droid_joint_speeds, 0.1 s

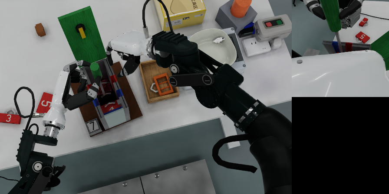R joints 63 -7 37 48 -91 34 -3, 509 -24 228, -32 71 -63, 94 32 -13, 34, tips -27 122 160, -32 178 178, -33 125 126, -53 131 115, -72 137 105. L joints -28 14 -50 -84 62 15 3, 488 22 289, 18 -96 21, 98 18 -1, 20, tips 30 120 194, 31 178 204, 39 130 153, 60 135 147, 81 139 140. Camera 155 -14 1118, 28 -7 -96, -25 -97 0

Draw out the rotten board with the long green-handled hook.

[0.12, -0.06, -0.37, -0.01, 0.36, -0.15, -0.01, 0.59, 0.000, 0.000, 0.000, 0.000, 0.000, 0.000, 0.000, 0.000, 0.000, 0.000, 0.000, 0.000, 0.000, 0.000, 0.000, -0.14, 0.15, -0.10, -0.42, -0.09, 0.08, 0.50, 1.00, 0.000, 0.000, 0.000, 0.000, 0.000, 0.000, 0.000, 0.000, 0.000, 0.000, 0.000, 0.000, 0.000, 0.000, 0.000]
